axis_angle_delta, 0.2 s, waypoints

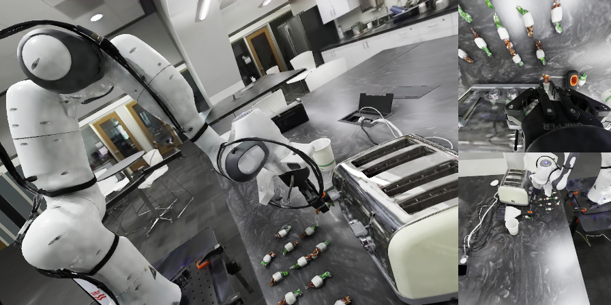R 530 -45 66, 20 -9 -98, 37 93 -1, 21. Camera 309 -533 512, 13 94 -31, 84 -27 -47

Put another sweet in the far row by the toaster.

position: -2.7 -2.6 1.0; rotation: 0.35 -0.30 -0.89 1.7; gripper: 0.0
